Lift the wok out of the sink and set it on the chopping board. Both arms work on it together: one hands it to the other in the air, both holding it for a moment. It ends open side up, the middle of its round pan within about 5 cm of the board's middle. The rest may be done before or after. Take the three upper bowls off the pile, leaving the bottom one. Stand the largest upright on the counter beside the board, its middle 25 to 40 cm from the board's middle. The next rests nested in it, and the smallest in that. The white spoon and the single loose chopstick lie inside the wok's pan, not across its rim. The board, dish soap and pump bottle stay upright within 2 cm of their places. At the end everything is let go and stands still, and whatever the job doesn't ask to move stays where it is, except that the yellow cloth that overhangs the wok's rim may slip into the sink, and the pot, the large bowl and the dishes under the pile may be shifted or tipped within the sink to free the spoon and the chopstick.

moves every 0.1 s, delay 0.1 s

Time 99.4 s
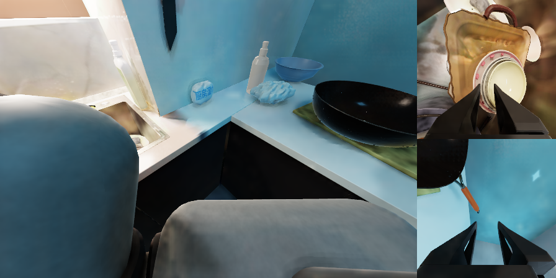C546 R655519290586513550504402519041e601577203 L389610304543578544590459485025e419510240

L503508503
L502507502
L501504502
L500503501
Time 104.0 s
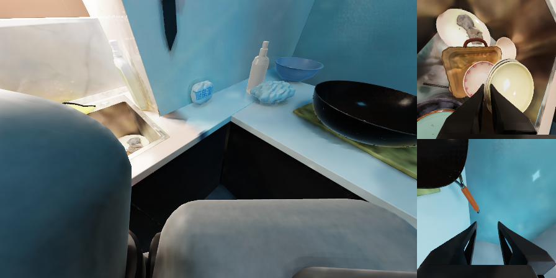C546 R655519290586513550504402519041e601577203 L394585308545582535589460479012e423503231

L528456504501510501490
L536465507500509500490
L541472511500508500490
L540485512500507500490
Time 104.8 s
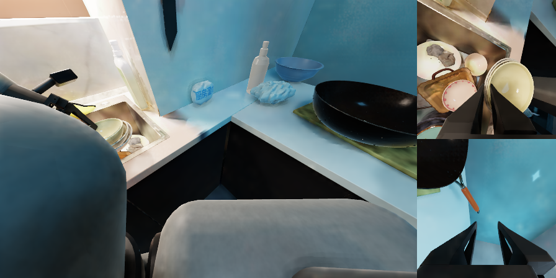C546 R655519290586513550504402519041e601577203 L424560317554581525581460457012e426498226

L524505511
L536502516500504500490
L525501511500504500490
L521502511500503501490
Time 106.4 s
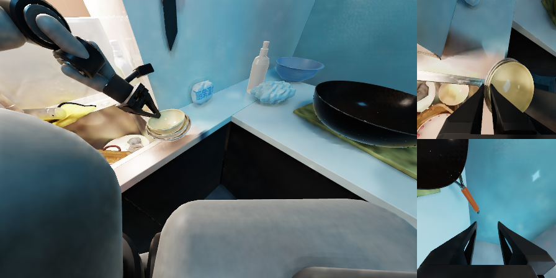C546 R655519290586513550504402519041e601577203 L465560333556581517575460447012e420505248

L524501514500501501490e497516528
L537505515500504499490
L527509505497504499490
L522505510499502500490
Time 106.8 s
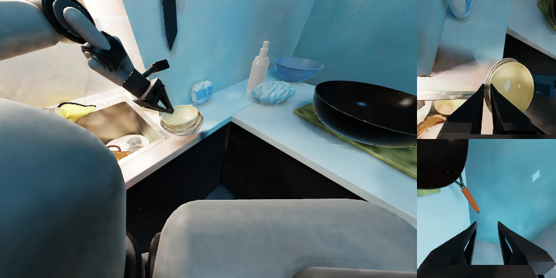C546 R655519290586513550504402519041e601577203 L476559337556582515573460444012e419509257

L525503515500501500490
L536502516500503499490
L526501508500503499490
L523501510500503500490
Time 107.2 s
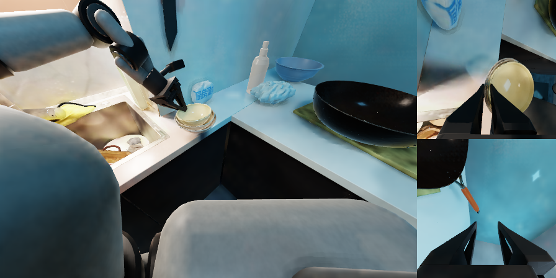C546 R655519290586513550504402519041e601577203 L484560341556582514572460443012e421513266

L527502514500502500490
L537502516500503500490
L527501508500503499490
L525499510501503500490
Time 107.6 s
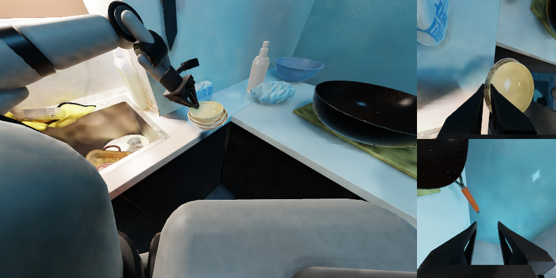C546 R655519290586513550504402519041e601577203 L494560346556582511570460441012e425515275

L528500514500502500490
L537501516500503500490
L526502507500503499490
L525501508500503500490e518496514
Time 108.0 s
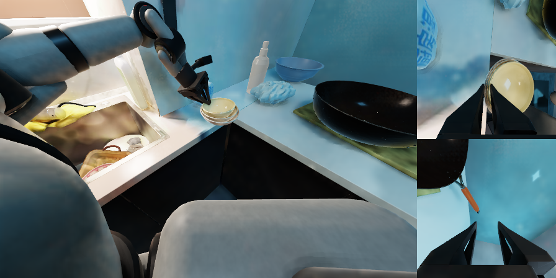C546 R655519290586513550504402519041e601577203 L506559351557582509567460438012e433516285

L529501513500502500490e524495517
L539498517502503499490
L528498509501503499490
L525501510501503500490
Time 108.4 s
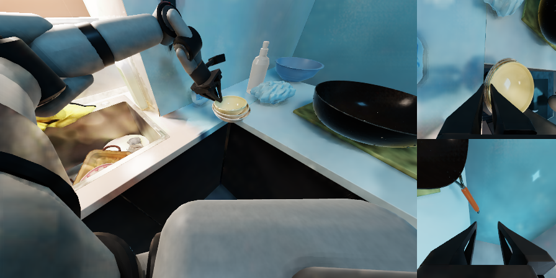C546 R655519290586513550504402519041e601577203 L516559355558581507565460435012e441515291

L527501515e527498516
L536500517501502500490e534498519
L529499506500504500490
L528501507500503499490
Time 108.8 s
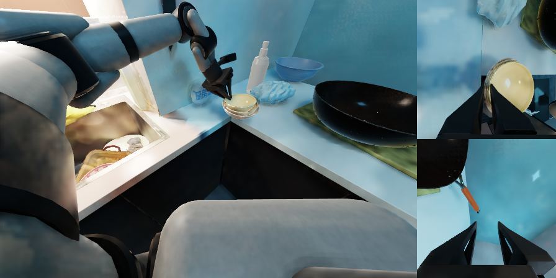C546 R655519290586513550504402519041e601577203 L524559360556582507565461434012e449515297

L530505513500502500490
L530506516501502500490
L531510507499503499490
L526513507e524503508
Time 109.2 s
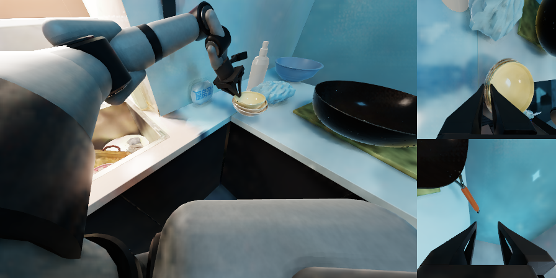C546 R655519290586513550504402519041e601577203 L535560365556582506562462431012e459517302

L519514509e520502505
L512508506
L512505504
L512506505
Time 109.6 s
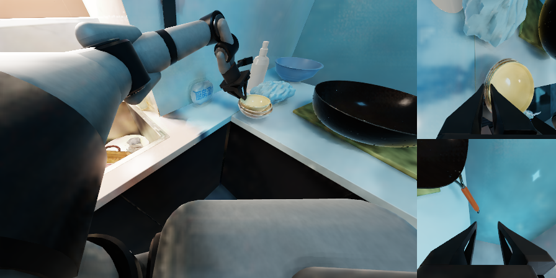C546 R655519290586513550504402519041e601577203 L540564367556583504562461432012e466518305

L511507506
L510507504
L510507503
L509507504e510498500
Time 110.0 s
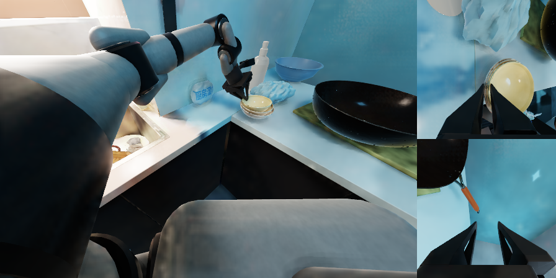C546 R655519290586513550504402519041e601577203 L543566369556583505562462431012e469518306

L509506504e510497499
L507504503
L507501502
L505502501
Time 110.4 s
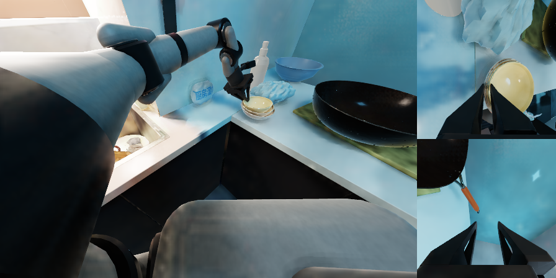C546 R655519290586513550504402519041e601577203 L545567371557582504562461432012e472518306

L504501501
L504501501
L503501501
L504501501
L503501500
hold
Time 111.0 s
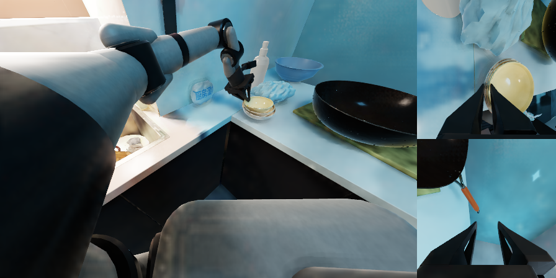C546 R655519290586513550504402519041e601577203 L546567371557582504561461431012e472518306

hold
hold
L500504500
L500507500
L499508500
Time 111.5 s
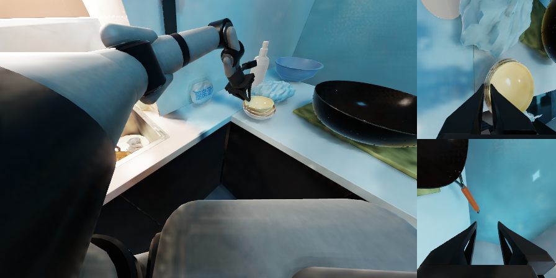C546 R655519290586513550504402519041e601577203 L546567371557582505561461431012e472518306

L499510499
L499510499
L499509499
L499510498
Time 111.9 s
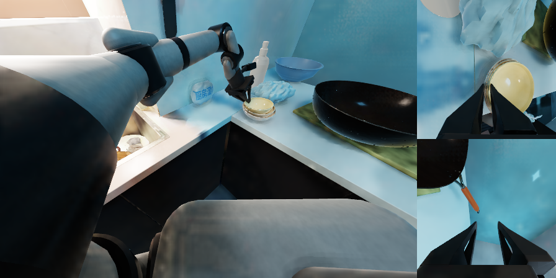C546 R655519290586513550504402519041e601577203 L547569371558582505561461432012e472519306

L498513498
L498513498
L497511498
L497509498
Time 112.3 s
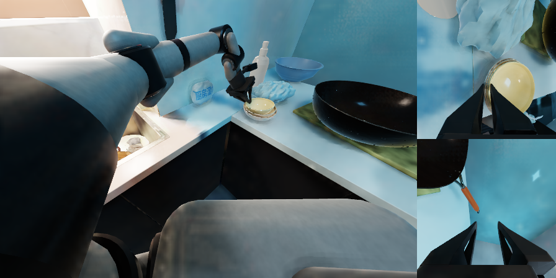C546 R655519290586513550504402519041e601577203 L548570371559581505560461431012e472520306

L497509498
L496509498
L496509498
L500500500500500500490
L500500500
hold
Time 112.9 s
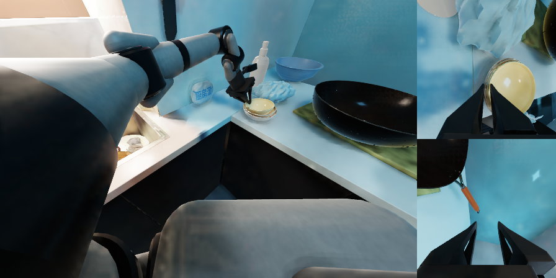C546 R655519290586513550504402519041e601577203 L548570371558581505560461431012e472520306

hold
L500500500500500500515
L500500500500500500515
L500501500500500500512
hold
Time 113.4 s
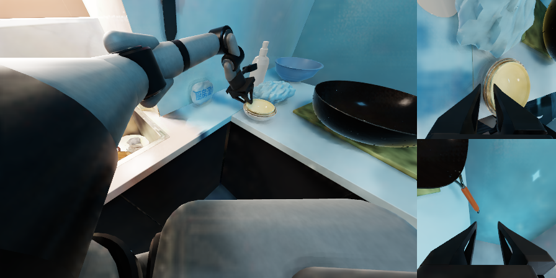C546 R655519290586513550504402519041e601577203 L548570371559581505560460431024e472520306

hold
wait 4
L496496500
L492490499
L484481499
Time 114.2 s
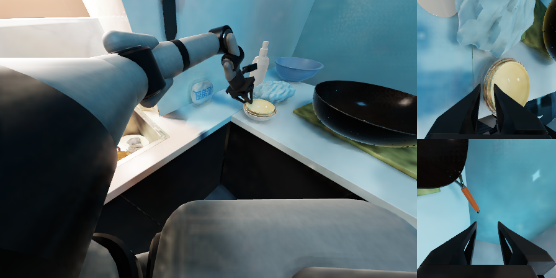C546 R655519290586513550504402519041e601577203 L547569371558581505561461431025e471519306

L479474498
L479480495501500501500
L482490493
L484498493
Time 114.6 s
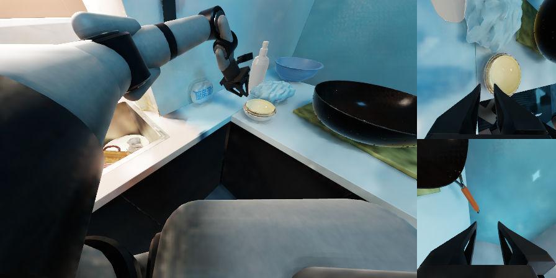C546 R655519290586513550504402519041e601577203 L540561369559581506560461430025e466515304

L485500496501499502500
L487500497e492492493
L491498497e495492494
L493496498
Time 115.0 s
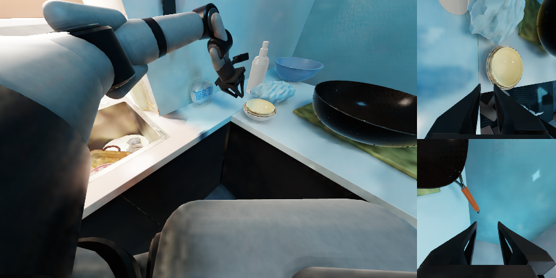C546 R655519290586513550504402519041e601577203 L535561367556582506562463430025e462513301

L494497497500500500500
L494498496
L494499497
L496501499
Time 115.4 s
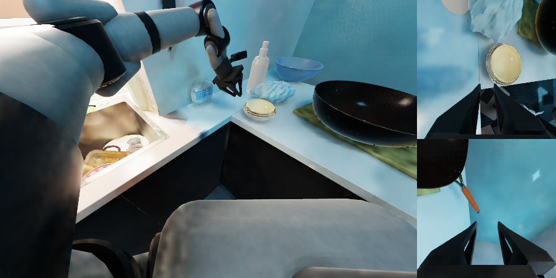C546 R655519290586513550504402519041e601577203 L533559366556582507561463430025e460511300

L498502499
L499502499
hold
hold
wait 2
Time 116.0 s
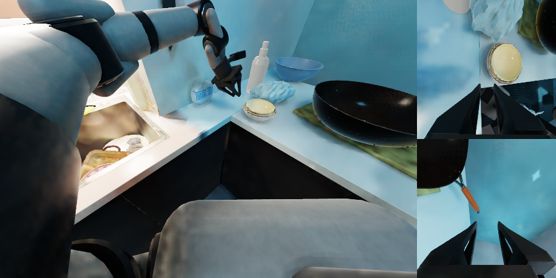C546 R655519290586513550504402519041e601577203 L532559366556582507562464430025e459511299

hold
L487499492502500502475
L474497485503500504475
L465495486503498505490
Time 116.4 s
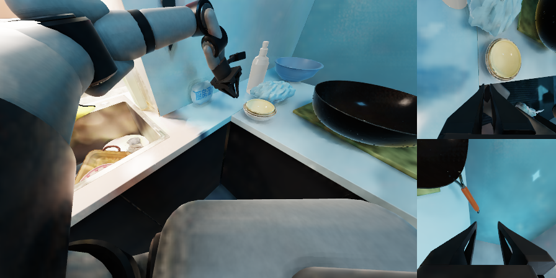C546 R655519290586513550504402519041e601577203 L531559364556583506561464430011e457510299

L475496494503498503500
L477498492503499502500
L472498487503499503500
L466496484503499504500
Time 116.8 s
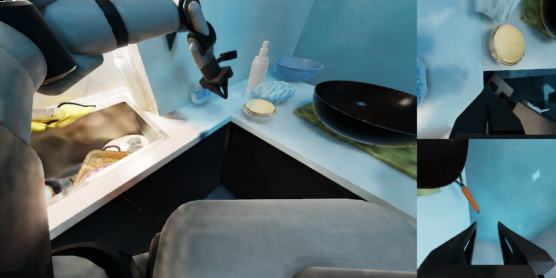C546 R655519290586513550504402519041e601577203 L521558358552585509563469429000e449507292

L476496493503498502500
L478497491502499502500
L473498486502499503500
L466497484503499504500
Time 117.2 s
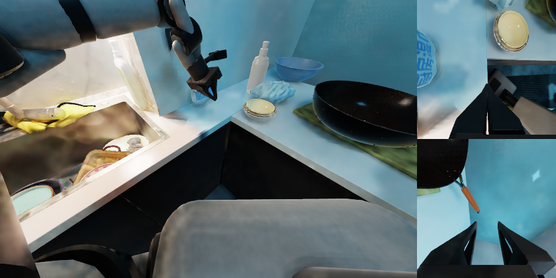C546 R655519290586513550504402519041e601577203 L509556351548587512565474428000e440504283

L475497492502499503500
L476500491501499503500
L472501487501499504500
L465500485501498505500
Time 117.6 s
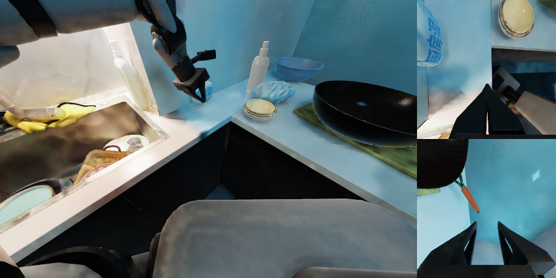C546 R655519290586513550504402519041e601577203 L499555346544589514566479428000e434502275

L475500491501498503500
L476503491500498503500
L470505489499498504500
L463505487499497505500
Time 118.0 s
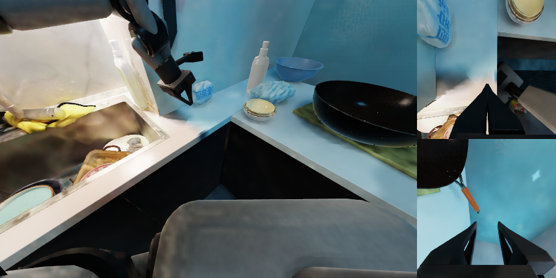C546 R655519290586513550504402519041e601577203 L488555342539591516568483429000e430500267

L475503492499498504500
L477505492498498504500
L472507490498497504500
L464509489497496505500
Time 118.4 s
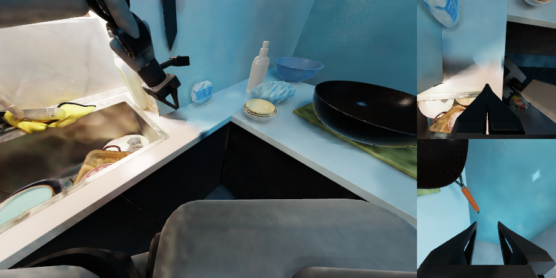C546 R655519290586513550504402519041e601577203 L477556338533593515571486431000e427500260

L474507493498497504500
L477508493498497504500
L472511491496497505500
L463513490495495505500
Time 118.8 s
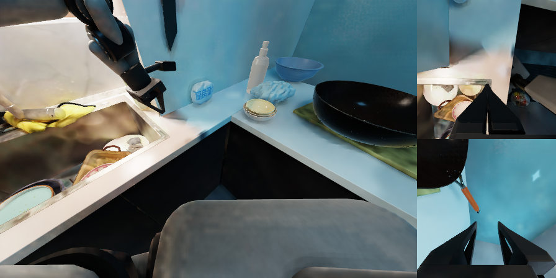C546 R655519290586513550504402519041e601577203 L466559334527595514575489435000e426500255

L476509494497497503500
L477509493497497503500
L471510492496497505500
L463513490495495506500
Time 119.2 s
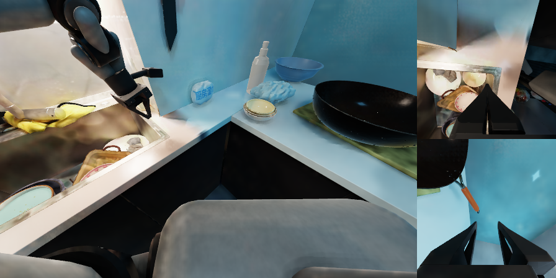C546 R655519290586513550504402519041e601577203 L455562331521597510578490438000e425501251

L477509493497497503500
L477509494498497503500
L469510493497496505500
L464512491496495505500
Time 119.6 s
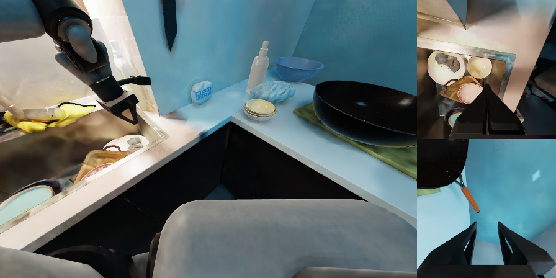C546 R655519290586513550504402519041e601577203 L445564329515599507581492442000e424501249

L476508494497497503500
L475508494497497504500
L469510494497496505500
L463511492497495505500
